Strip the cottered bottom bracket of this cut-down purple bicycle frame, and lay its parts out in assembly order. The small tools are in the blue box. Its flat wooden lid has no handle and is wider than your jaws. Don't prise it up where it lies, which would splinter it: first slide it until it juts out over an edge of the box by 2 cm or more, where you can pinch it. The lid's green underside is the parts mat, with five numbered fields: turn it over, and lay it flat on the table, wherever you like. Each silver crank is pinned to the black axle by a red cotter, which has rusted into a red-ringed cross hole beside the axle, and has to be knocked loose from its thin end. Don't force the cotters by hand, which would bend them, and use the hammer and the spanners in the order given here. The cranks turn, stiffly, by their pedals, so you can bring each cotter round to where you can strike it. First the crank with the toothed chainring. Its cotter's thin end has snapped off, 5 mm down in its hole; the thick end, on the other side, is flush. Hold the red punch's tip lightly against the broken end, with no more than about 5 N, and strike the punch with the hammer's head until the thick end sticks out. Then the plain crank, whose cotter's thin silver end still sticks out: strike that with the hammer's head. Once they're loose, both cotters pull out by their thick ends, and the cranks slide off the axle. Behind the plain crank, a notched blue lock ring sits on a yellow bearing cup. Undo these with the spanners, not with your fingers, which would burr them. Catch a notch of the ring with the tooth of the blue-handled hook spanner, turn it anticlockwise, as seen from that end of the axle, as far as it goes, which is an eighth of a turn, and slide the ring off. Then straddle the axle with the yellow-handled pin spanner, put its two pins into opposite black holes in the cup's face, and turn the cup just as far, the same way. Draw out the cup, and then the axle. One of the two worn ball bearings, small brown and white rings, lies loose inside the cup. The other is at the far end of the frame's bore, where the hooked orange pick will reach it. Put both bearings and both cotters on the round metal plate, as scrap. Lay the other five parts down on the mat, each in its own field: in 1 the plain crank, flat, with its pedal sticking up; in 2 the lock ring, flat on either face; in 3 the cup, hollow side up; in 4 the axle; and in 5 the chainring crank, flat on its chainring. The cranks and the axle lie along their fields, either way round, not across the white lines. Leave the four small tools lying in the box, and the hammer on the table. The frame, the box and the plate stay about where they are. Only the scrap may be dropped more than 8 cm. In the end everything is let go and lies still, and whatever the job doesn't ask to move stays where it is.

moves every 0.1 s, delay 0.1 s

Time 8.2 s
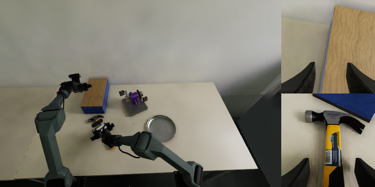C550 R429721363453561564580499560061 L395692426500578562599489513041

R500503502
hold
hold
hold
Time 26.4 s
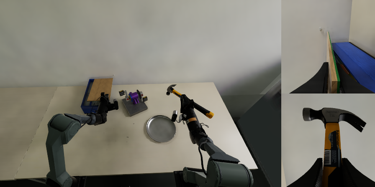C550 R557653376488499599501400500026 L440687407498526597500597474006

L499491500503499500495
L499492501
L499494501
L499494501
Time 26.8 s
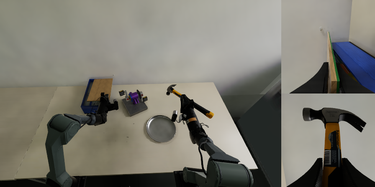C550 R557653376488499599501400500026 L440687406497526597500597474006

L499494501
L499495502
L499495502
L499495502
L499496501
L499496501
L499496501
L499497501
L499497501
L500497501
L500498501
L500498501
L500498501
hold
L501491498507500500495
L502483494513501500495
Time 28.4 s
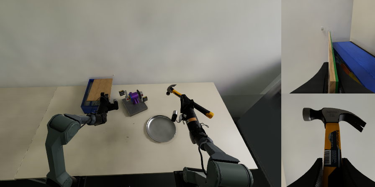C550 R557653376488499599501400500026 L440686406497525597500597475006

L503476492518501499495
L506468492522501499495
L506464484517503492495
L503464474510505485495
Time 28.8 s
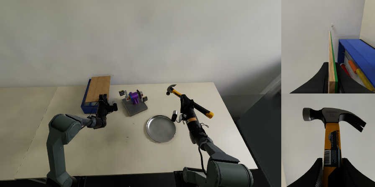C550 R557653376488499599501400500026 L438683403495512599501599488006

L500467467504506479495
L499465466503506476495
L497468466502506476495
L496472466501507476495
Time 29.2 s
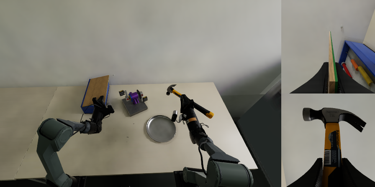C550 R557653376488499599501400500026 L436674391500509600526596491006

L495475467501507476495
L494476467501507476495
L493476469501506476495
L492477470501506476495
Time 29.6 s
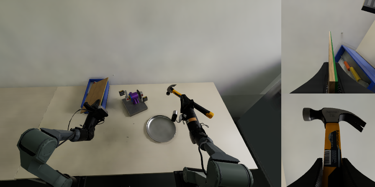C550 R557653376488500599501400500026 L433669379508510599551585487006

L493479470501507476495
L493480471502507476495
L494480472502507477495
L495480472501507477495
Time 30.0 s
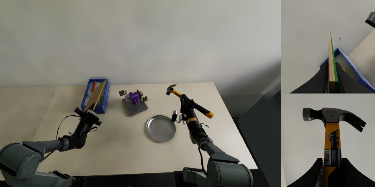C550 R557653376488500599501400500026 L430665369514509599571568484006

L496481473501508477495
L497483473501508477495
L498485474500508477495
L499486474500508477495
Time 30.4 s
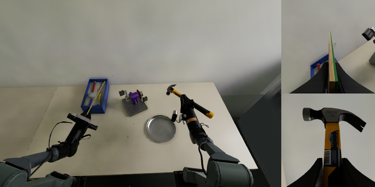C550 R557653376488500599501400500026 L428662360521505598586547479006

L500488475499508476495
L501489476498508477495
L502491478497508477495
L503492479496508477495
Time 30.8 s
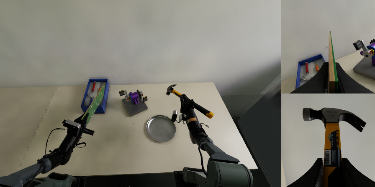C550 R557653376488500599501400500026 L427660351528502596594522472006

L504495481494507478495
L504497482493507478495
L503499485492506479495
L504501487491505479495
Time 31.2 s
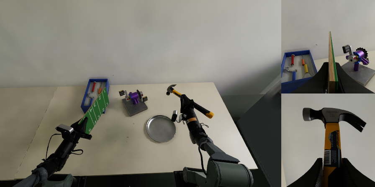C550 R557653376488500599501400500026 L427661346533503594595498467006

L504502490490504479495
L503503492490503479495
L502504495489502480495
L502504497489502480495
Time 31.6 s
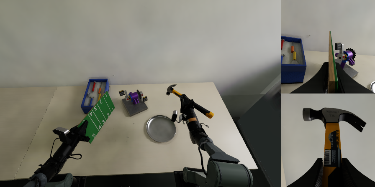C550 R557653376488500599501400500026 L428663342536506593590471467006

L501505500487502480495
L501506501487501481495
L502507503486501481495
L502507506486501482495
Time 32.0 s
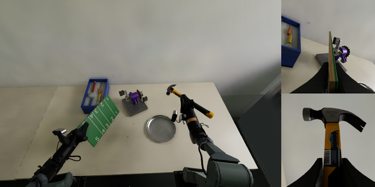C550 R557653376488500599501400500026 L428667341537512592581447474006

L501506509486500482495
L501507511485500482495
L501508512485500483495
L501510513484499483495
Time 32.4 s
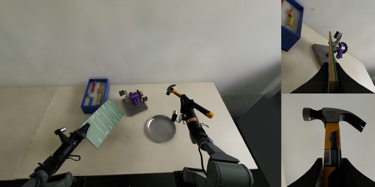C550 R557653376488500599501400500026 L428672342540521589566426487006

L502511514484499483495
L502512515484499484495
L503514516484500484495
L503516516483500485495
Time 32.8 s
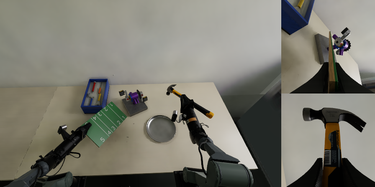C550 R557653376488500599501400500026 L429678346543531585551414505006

L504518516483500485495
L505518515483500484495
L505519515483499485495
L506518514485499485495
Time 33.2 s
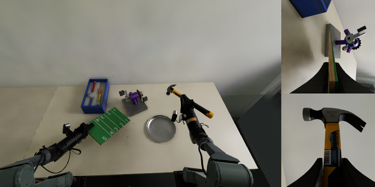C550 R557653376488500599501400500026 L429687349547542577536411527006

L505511512490500489495
L504508508496501494495
L504507506500502497495
L503507506502501498495
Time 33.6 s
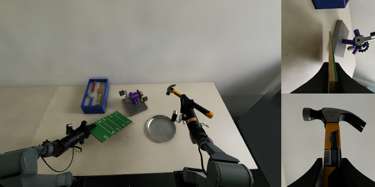C550 R557653376488500599501400500026 L430692350549547573528412537006

L501506506503500498495
L501503505503500498495
L502503503503501498495
L502504502
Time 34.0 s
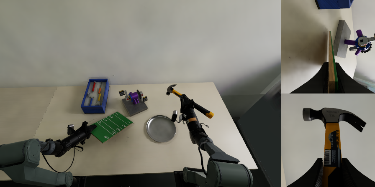C550 R557653376488500599501400500026 L430695351550546573528411537006

L502505502
L501504503
L501502502
hold
